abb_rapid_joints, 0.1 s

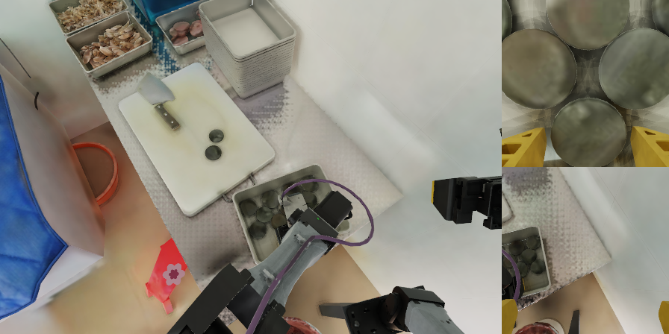R joints -21 58 98 -90 -5 -11, 176 -279 357, 63 -14 -76, -15 -99 5, 93. L joints -57 108 68 -40 -10 -60, 225 -67 19, 23 -5 -97, 5 -100 7, 54. Camera 93 85 750, 43 -10 -90, -22 -97 0
T_ROB_R: MoveAbsJ [-20.7,58.2,97.8,-89.7,-5.3,-11.0], vmax, fine, tool0;
T_ROB_R: g_MoveTo 93.0;
T_ROB_L: MoveAbsJ [-57.0,108.5,68.3,-39.6,-9.7,-59.6], vmax, fine, tool0;
T_ROB_L: g_MoveTo 53.6;

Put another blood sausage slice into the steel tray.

T_ROB_L: g_MoveTo 63.0;
